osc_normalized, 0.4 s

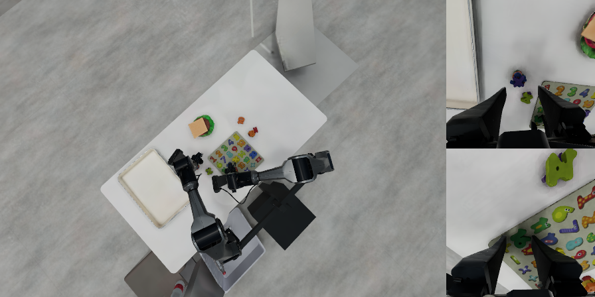R 230 76 20, 2 -1 -100, 84 -54 2, 44. L 397 179 81, 0 -1 -100, 23 -97 1, 59. Camera 290 79 943, 9 -8 -99, -66 -75 0

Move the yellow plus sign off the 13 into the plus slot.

[0.125, -0.177, 0.108, -0.002, 0.001, 0.288, -0.21, 0.000, 0.000, 0.000, 0.000, 0.000, 0.000, -0.21]
